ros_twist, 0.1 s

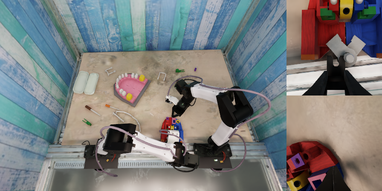R 199 -108 28, -27 39 -88, 69 -56 -46, 0. L 19 -65 51, 50 -4 -87, -12 -99 -2, 21. Camera -176 59 924, 50 1 -86, -1 -100 -2

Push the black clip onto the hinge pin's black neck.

right_twist: {linear: {x: -0.004, y: -0.002, z: -0.018}, angular: {x: 0.00, y: 0.00, z: 0.00}}
right_gripper: {position: 0.000}
left_twist: {linear: {x: 0.016, y: 0.004, z: -0.018}, angular: {x: 0.00, y: 0.00, z: 0.00}}
left_gripper: {position: 0.010}
